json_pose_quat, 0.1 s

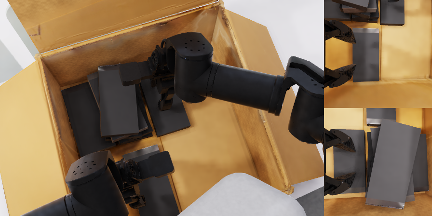R 505 -91 40, 3 19 -98, 99 -12 0, 60. L 286 55 78, -3 -21 -98, -99 11 0, 60. Camera 148 47 1132, 28 -12 -95, -40 -92 0
{"right": {"position": [0.505, -0.091, 0.040], "rotation": [0.064, -0.744, -0.661, -0.075], "gripper": 0.060}, "left": {"position": [0.286, 0.055, 0.078], "rotation": [0.079, 0.662, -0.742, 0.068], "gripper": 0.060}}

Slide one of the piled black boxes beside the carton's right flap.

{"right": {"position": [0.504, -0.093, 0.037], "rotation": [0.063, -0.744, -0.661, -0.074]}}
